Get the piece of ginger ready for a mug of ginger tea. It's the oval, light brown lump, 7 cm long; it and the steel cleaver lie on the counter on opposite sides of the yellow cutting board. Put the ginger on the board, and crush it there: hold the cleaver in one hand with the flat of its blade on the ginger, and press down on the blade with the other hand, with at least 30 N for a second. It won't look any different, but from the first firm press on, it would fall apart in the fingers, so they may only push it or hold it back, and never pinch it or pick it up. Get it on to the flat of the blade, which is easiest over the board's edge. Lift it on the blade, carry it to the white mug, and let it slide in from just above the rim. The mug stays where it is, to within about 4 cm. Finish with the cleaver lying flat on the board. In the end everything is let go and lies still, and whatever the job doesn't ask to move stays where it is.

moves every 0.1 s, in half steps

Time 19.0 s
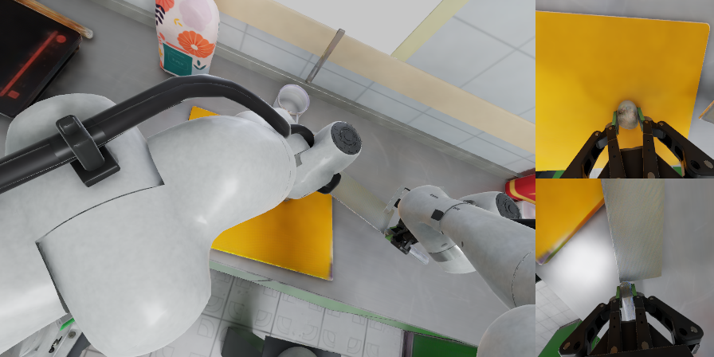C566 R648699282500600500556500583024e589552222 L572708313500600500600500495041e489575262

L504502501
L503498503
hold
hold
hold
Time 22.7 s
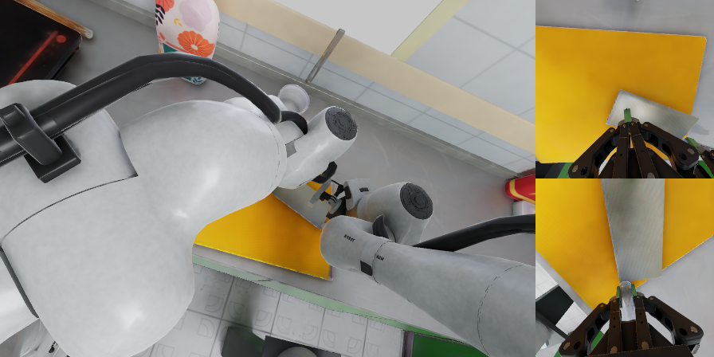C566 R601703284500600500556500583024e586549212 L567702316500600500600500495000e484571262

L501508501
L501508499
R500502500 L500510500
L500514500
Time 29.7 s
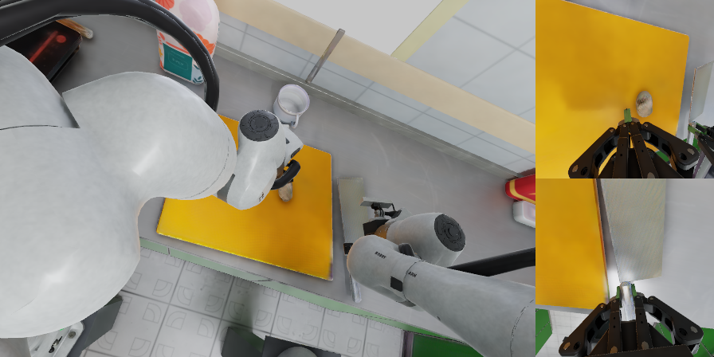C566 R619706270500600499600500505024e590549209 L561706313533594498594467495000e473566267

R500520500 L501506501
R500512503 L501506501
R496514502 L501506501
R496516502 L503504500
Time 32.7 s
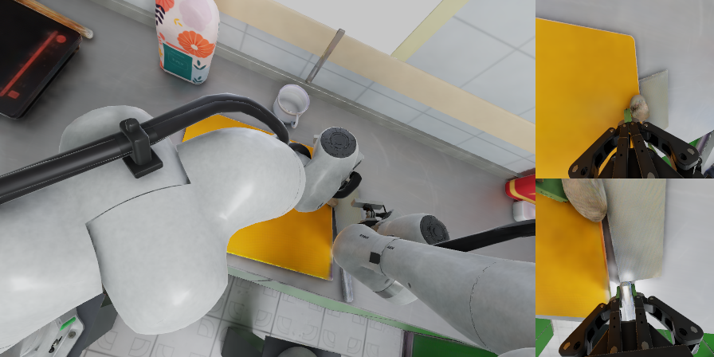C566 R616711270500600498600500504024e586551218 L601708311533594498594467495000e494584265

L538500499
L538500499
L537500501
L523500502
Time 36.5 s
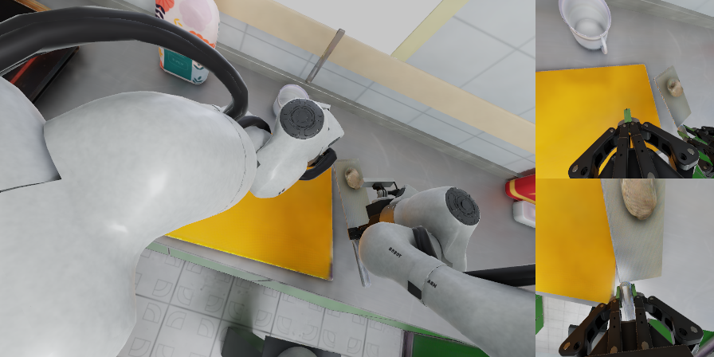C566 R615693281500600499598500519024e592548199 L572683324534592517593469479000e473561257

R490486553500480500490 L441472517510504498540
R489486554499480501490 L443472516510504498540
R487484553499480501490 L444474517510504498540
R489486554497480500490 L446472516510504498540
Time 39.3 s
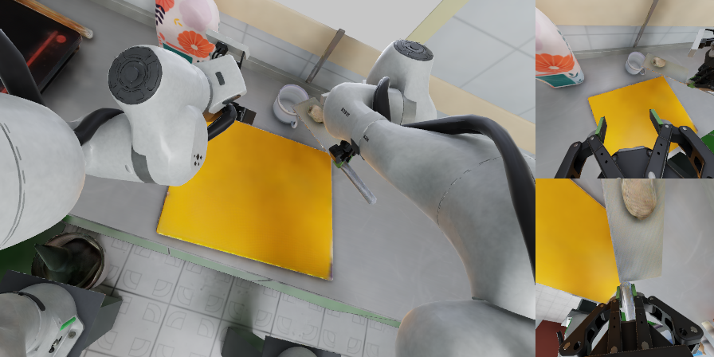C566 R600676324512597480587499550024e574556232 L524659341543581539588473460087e443547239

R496502499
hold
hold
hold
R495486503493500496490
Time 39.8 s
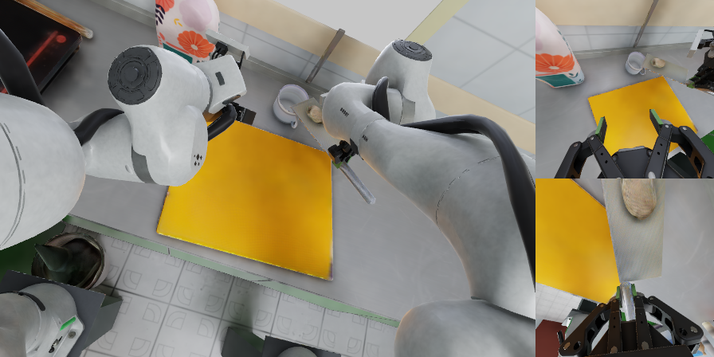C566 R599676323512597479587500550024e573557232 L524659341543581539588474460087e443547239

R488472505485500492490
R488470508487500491490
R493482507490500493490
R503492503493500496490
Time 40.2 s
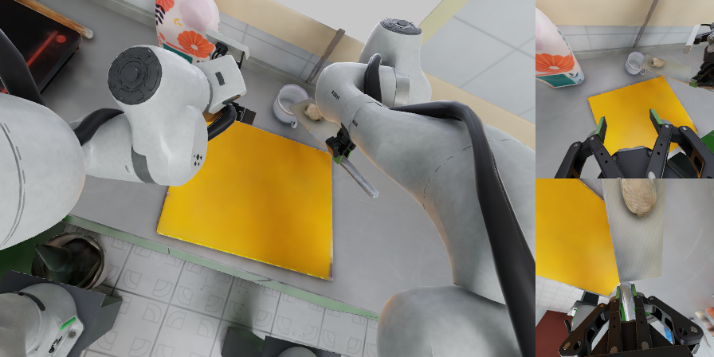C566 R597671324517594471587500550024e571559235 L524659341543581539588474460087e443547239

R502490504496500496490
R497490506496498496490
R499490501496500496490
R499490504496500496490
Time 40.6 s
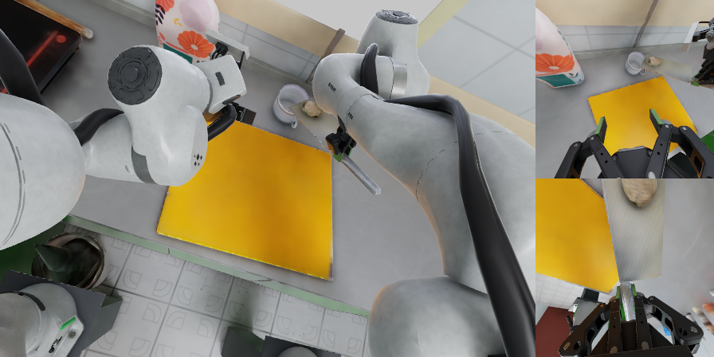C566 R597669325519593468587500550024e570560237 L524659341543581539588474460087e443547239

R499490504496500496490
R499490501493500496490
R499490504494500497490
R500490506496500496490
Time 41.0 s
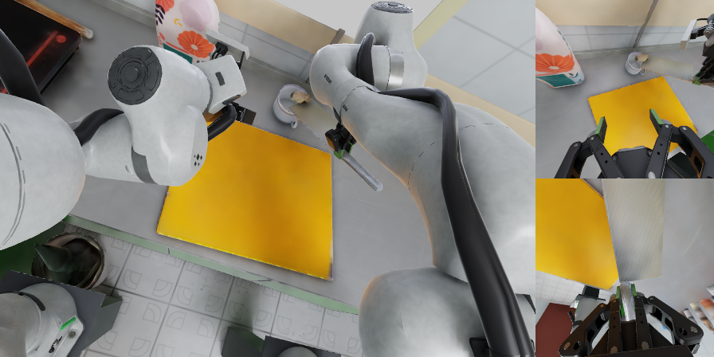C566 R596667326520591465587500550024e569561239 L524659341543581539588474460087e443547239

R499490504496500496490
R500490503496500496490
R499492504494498497490
R501494501
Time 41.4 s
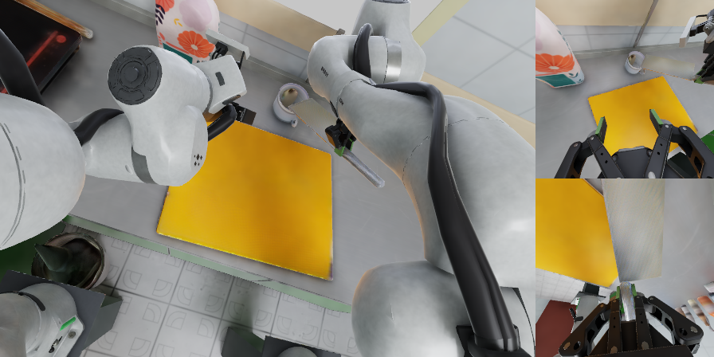C566 R596665327522590462587500550024e568563240 L524659341543581539588474460087e443547239

hold
hold
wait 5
R510506480506500503490
R523510459512500505490
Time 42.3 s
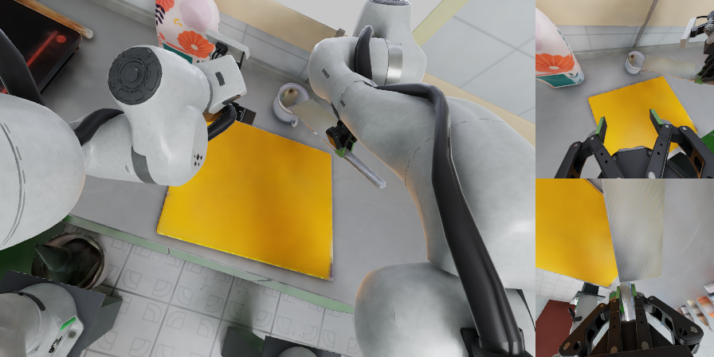C566 R597666325521591464586500551024e570561238 L524659341543581539588474460087e443547239

R535512440516502509490
R534512439516502509490
R527520441516500509490
R519524439517498508490
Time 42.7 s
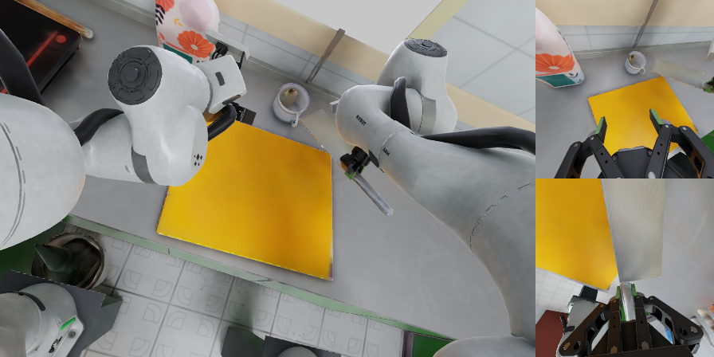C566 R604669312515595474586500550024e578552223 L524659341543581539588474460087e443547239

R496532445516500509490
R476536452516500509490
R453540469513500506490
R445540477510502504490
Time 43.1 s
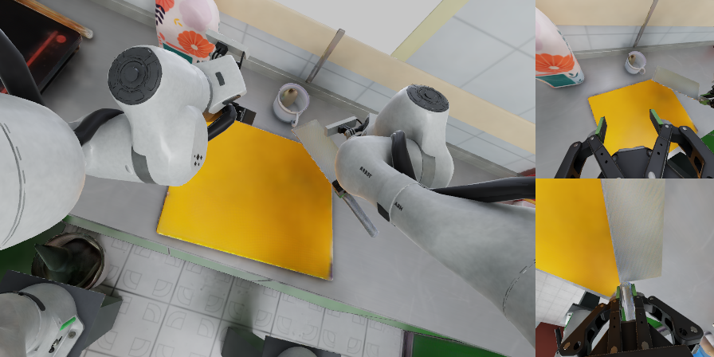C566 R598677303509598484586500550024e583549212 L524659341543581539588474460087e443547239

R442536480507502504490
R445536483509500505490
R445536480510500507490
R444538479509502505490
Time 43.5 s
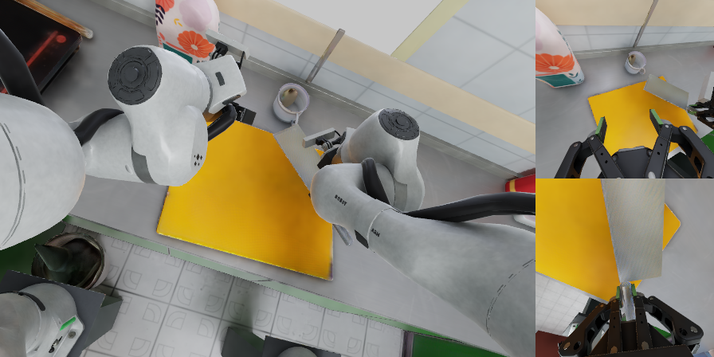C566 R586684299506599490586499551024e583548210 L524659341543581539588474460087e443547239

R442538480507502507490
R442536483507502507490
R445538483509502505490
R447542482509502505490
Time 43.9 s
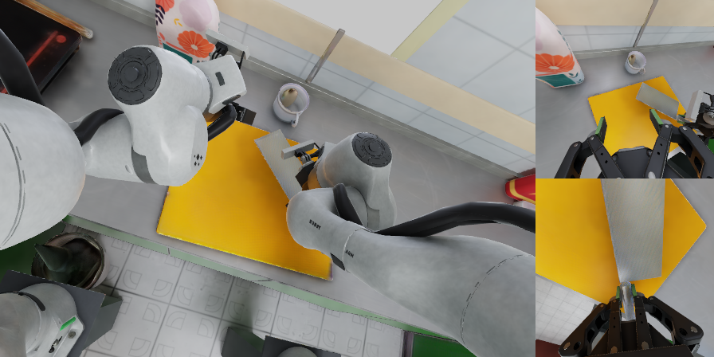C566 R574692295503600496586500550024e581548211 L524659341543581539588474460087e443547239

R457546485507502504490
R470544492504500504490
R484528499
R492526500
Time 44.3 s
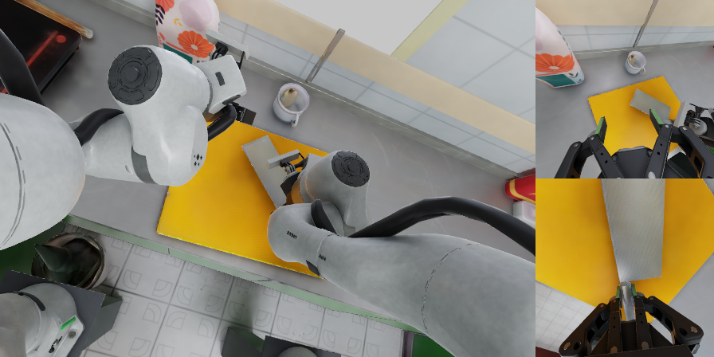C566 R569700293501600499586500551024e577550215 L524659341543581539588474460087e443547239

R497526500
R497530500
R496520502
R497512503
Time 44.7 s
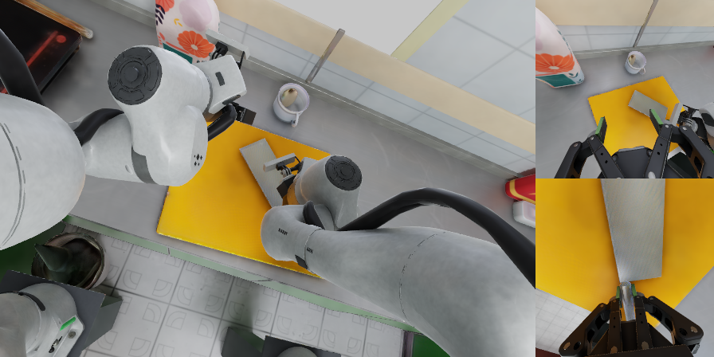C566 R568704293501600499586500551024e574551219 L524659341543581539588474460087e443547239

R500512503
R503518503
R503518503
R500514503
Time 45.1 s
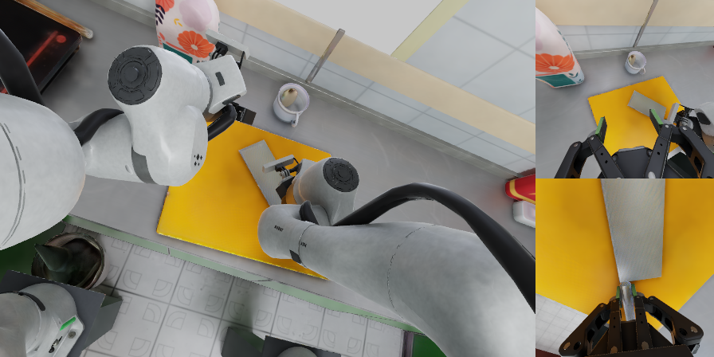C566 R568707293501600499586500551024e572552222 L524659341543581539588474460087e443547239

R500512503
R500508503
R501504501
hold
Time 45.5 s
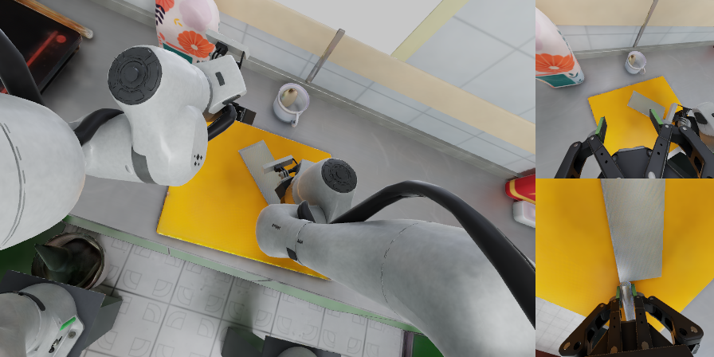C566 R568708293501600499586500551024e571553223 L524659341543581539588474460087e443547239

hold
R501500501501502501527
R501500501501502501527
R500500500501500499527
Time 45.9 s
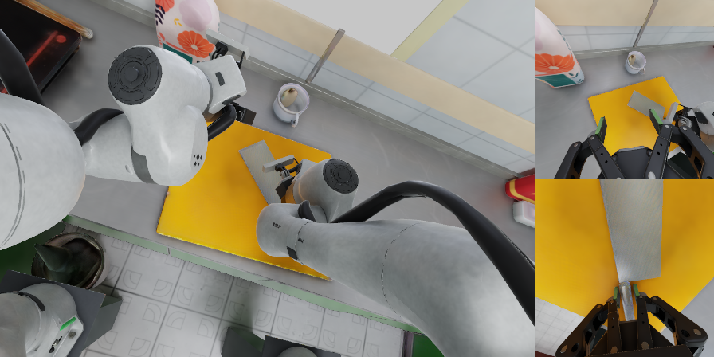C566 R568708293500600500586500550037e571553223 L524659341543581539588474460087e443547239

R500500497499500499518
R501500499500502500509
hold
R500480500
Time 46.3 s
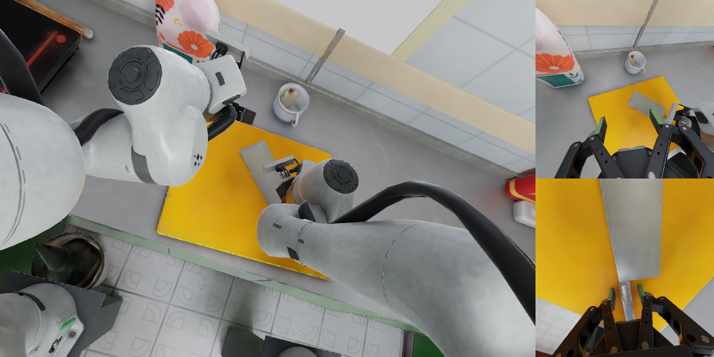C566 R568708293500600500587500550051e572552222 L524659341543581539588474460087e443547239

R499460499
R500430497
R504416496
R503420497
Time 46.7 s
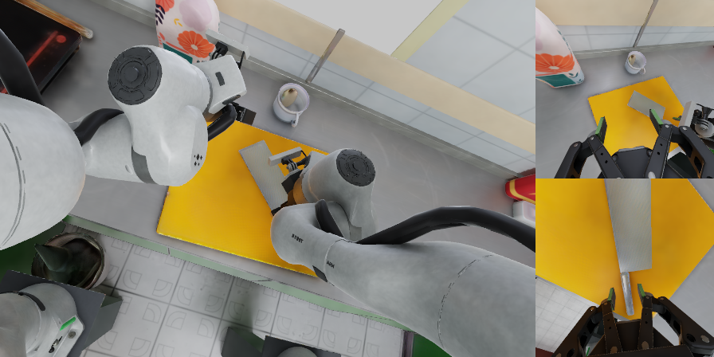C566 R568693293500600500587500550051e580548210 L524659341543581539588474460087e443547239

R503432497
R503452500
R500462500
R501482499
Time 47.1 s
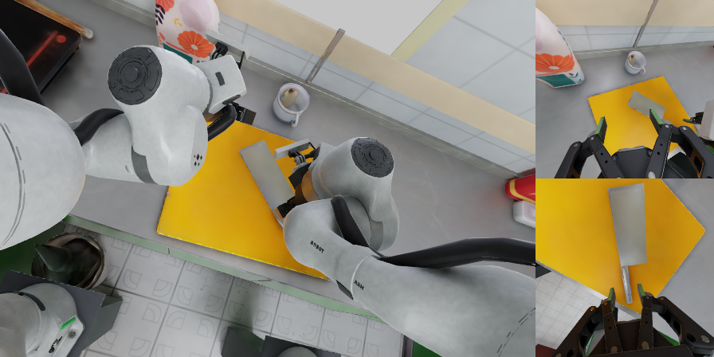C566 R568683293500600500587500550051e585547201 L524659341543581539588474460087e443547239

R503496500
hold
hold
hold
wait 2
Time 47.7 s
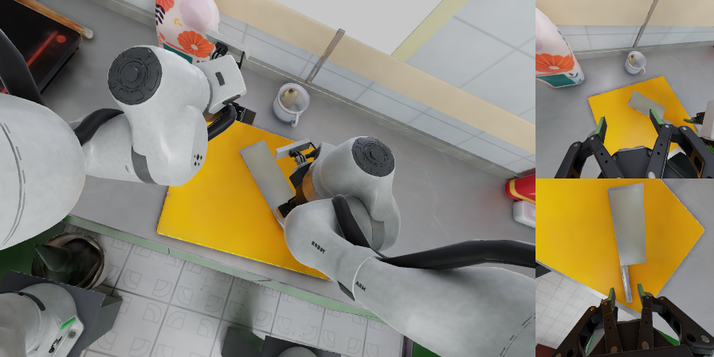C566 R568683293500600499587500550051e586547200 L524659341543581539588474460087e443547239

hold
hold
hold
hold
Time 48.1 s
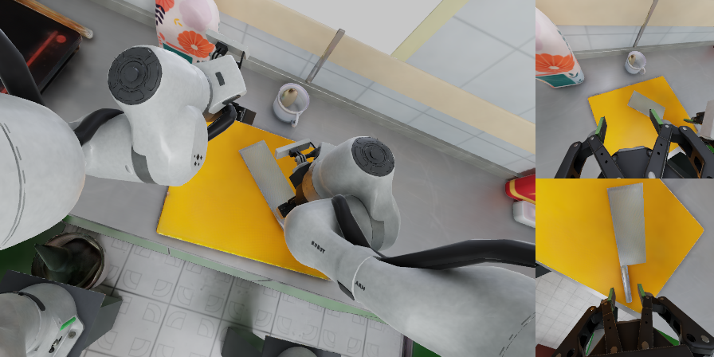C566 R568683293500600500587500550051e586547201 L524659341543581539588474460087e443547239

hold
hold
hold
hold
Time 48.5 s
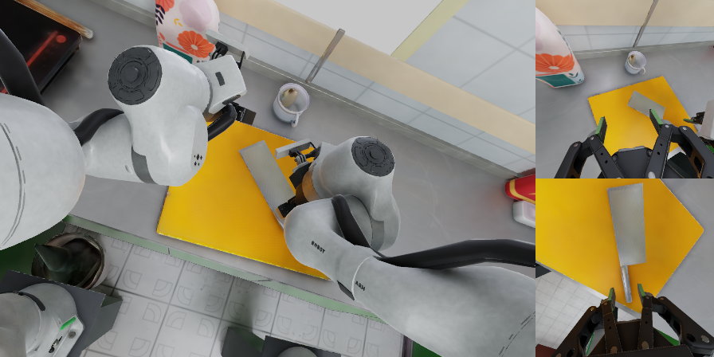C566 R568683293500600500587500550051e586547201 L524659341543581539588474460087e443547239

hold
hold
hold
hold
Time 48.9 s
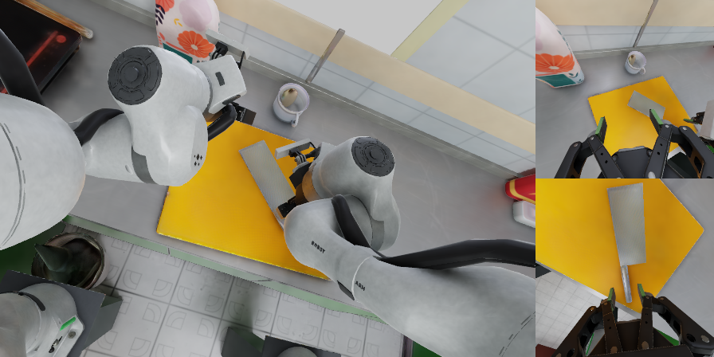C566 R568683293500600500587500550051e586547201 L524659341543581539588474460087e443547239

done
